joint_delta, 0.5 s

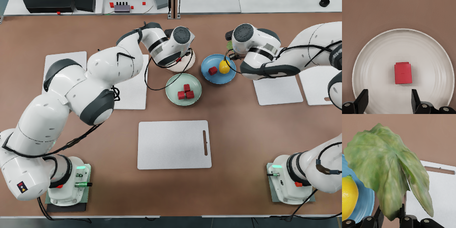R joints 37 16 -13 -126 -42 146 47, 569 -350 138, 35 -33 -87, 13 -91 40, 25. L joints -56 51 13 -78 14 141 -63, 611 3 89, 40 5 -92, 9 -100 -1, 62. Camera -92 26 1038, 36 1 -93, -1 -100 -1

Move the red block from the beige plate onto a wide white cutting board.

R500496500497501500500475 L500574504599488471469501
